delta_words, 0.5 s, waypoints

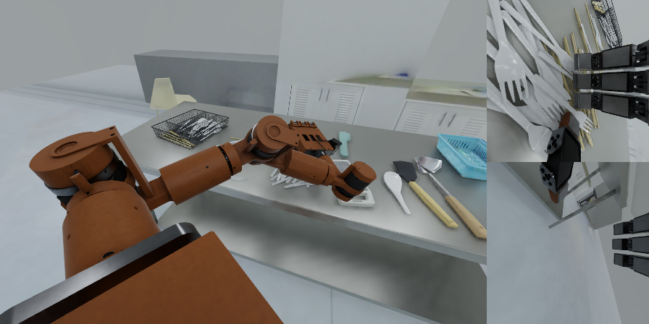R 644 738 -116, 39 80 45, -71 -5 70, 114, tips -129 -30 147, -227 -163 111, -203 -195 108, -176 -221 95. L 256 495 749, -6 99 11, -86 -11 50, 20, tips -133 67 122, -118 90 118, -93 115 116, -69 138 107. Base. Head 53 35. Camera 513, 0 57 82, 100 0 0

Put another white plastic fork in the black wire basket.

R right 0 tipaway 0t500500500i500500500m500500500r501501501 L left 1 down 1 away 1 tipaway 0 close 7i502497496m507493498r506493497 B500500500 E499500
